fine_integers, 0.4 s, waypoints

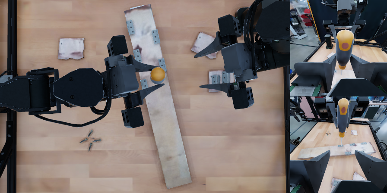R 70 -113 222, -14 79 -59, 99 17 -1, 63. L 54 -10 233, 20 -92 -34, -98 -21 1, 32. Camera 2 14 750, 2 0 -100, -1 -100 0
6962,-11327,22191,-14978,-17631,-7457,6319,5434,-979,23337,16469,-13204,11424,3179

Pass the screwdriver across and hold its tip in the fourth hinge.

6235,-4186,27392,-13240,-16927,-8100,6382,5448,-976,23337,16474,-13202,11431,1844
